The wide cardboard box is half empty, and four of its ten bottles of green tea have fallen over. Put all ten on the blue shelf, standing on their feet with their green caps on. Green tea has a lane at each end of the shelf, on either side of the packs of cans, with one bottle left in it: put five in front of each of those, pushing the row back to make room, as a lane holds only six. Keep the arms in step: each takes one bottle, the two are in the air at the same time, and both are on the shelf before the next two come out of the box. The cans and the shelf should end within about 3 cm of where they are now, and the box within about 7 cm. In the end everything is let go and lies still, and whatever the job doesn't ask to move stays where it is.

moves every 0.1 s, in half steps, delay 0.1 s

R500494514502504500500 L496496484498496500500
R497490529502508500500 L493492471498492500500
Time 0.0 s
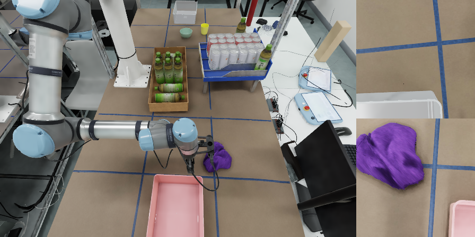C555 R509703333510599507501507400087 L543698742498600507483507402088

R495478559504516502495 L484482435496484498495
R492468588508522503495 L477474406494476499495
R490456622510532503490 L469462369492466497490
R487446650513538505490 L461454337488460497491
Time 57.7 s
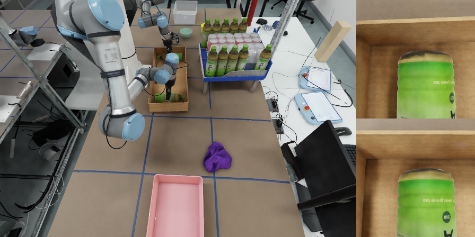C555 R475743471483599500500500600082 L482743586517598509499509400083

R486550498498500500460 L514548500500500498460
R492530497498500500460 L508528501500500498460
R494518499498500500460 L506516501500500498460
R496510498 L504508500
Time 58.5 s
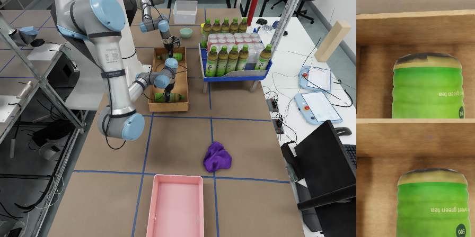C555 R473750471483599500501500600064 L484750586518598508499509400064

R496500496 L498500504
hold
hold
hold
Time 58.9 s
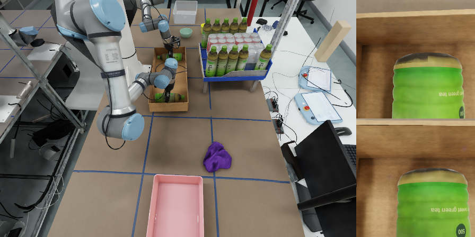C555 R473750470482598500500500600063 L484750587517598508500509400064

hold
R502488500501500494490 L500486500496490496490
R504474500505498487490 L500474500493480491490
R506448501511494477490 L500446498482460480490
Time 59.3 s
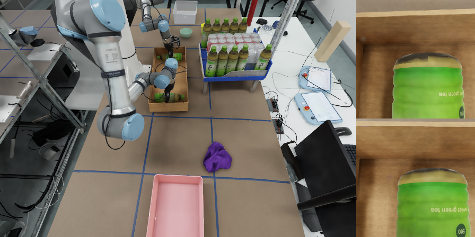C555 R473749470483598500500500600063 L484749587518598508501508400064

R507422505516492466490 L500422496472444471490
R514400513521488455490 L504400496459424462490
R520384518524486447490 L509384491449410458490
R530380531526484443490 L517378488437400457490
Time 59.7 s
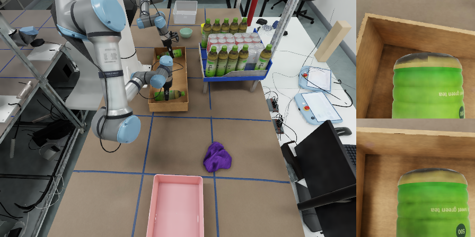C555 R474742470495600505496495600063 L484742587527596504523498403064

R539382540525484439490 L526376485428396456490
R551382554527484436490 L534380482421396459490
R560384563526484432490 L540386479415398462490
R567384571524484431490 L544388477407402467490
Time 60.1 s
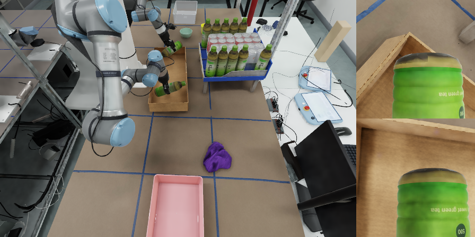C555 R479728474519597515487487598063 L487728585545589493557466425064

R569386572524484429490 L546390477402404469490
R571386574522486429490 L546390477396410472490
R571384574520486427490 L548390476392412474490
R573386572518488427490 L552392478387418479490
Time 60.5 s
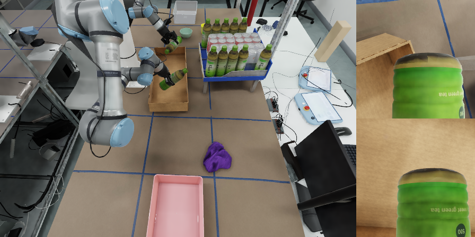C555 R487715482544586526476483595063 L492715582562577482571436472064

R573390570518488429490 L554392478383422481490
R578394565516490430490 L562396479377430484490
R584400561516492430490 L568402482376434486490
R599408553514492428490 L584410482372442491490
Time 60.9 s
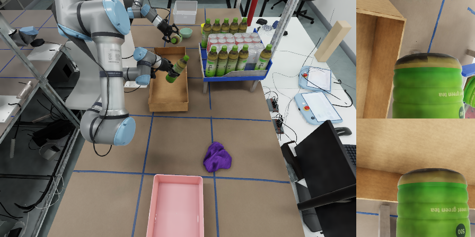C555 R496703491565567535466485593063 L498702579575559472566430528064

R610414546514494428490 L597416485368448493490
R628430529512496430490 L619430486373456495490
R645442515510498432490 L636444488377464496490
R641456504509500441490 L636460490391472499490
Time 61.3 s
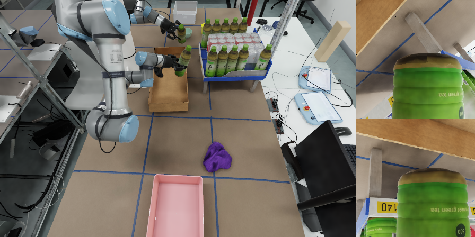C555 R509693496580544540459492591063 L509692577584539464552456573064

R633466499508500449490 L630470493405480499490
R606476496506500461490 L606480494427486498490
R582482496504500469490 L582484496445492498490
R554488496504500479490 L554490498466496500490
